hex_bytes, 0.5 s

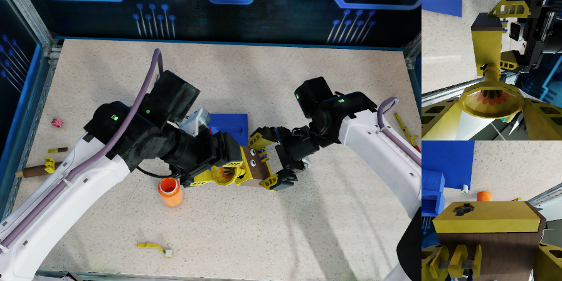R 108 670 255, -74 65 -20, 27 1 -96, 76. L 25 575 212, 68 73 -5, 73 -66 20, 61. Camera 826, 1 90 43, 100 -1 0

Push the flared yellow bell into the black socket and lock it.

8078008037F08047EF9F88057FA7FA800800800C8B
